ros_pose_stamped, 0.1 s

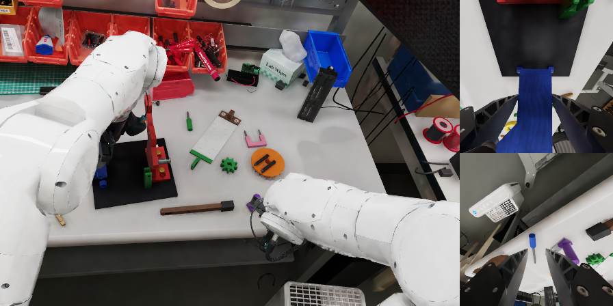R 409 -275 58, 37 -19 -91, 48 88 2, 29. L 508 172 96, -10 32 -94, -96 -28 0, 52. Camera -15 -8 858, 60 -15 -79, 0 -98 18
right_pose: {position: {x: 0.4092, y: -0.2753, z: 0.0580}, orientation: {x: 0.245, y: 0.945, z: -0.046, w: 0.210}}
right_gripper: {position: 0.0289}
left_pose: {position: {x: 0.5082, y: 0.1720, z: 0.0962}, orientation: {x: -0.789, y: 0.591, z: 0.135, w: 0.100}}
left_gripper: {position: 0.0522}

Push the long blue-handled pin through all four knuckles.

right_pose: {position: {x: 0.4051, y: -0.2787, z: 0.0519}, orientation: {x: 0.231, y: 0.946, z: -0.051, w: 0.221}}
right_gripper: {position: 0.0294}
left_pose: {position: {x: 0.5081, y: 0.1721, z: 0.0965}, orientation: {x: -0.789, y: 0.591, z: 0.135, w: 0.100}}
left_gripper: {position: 0.0110}
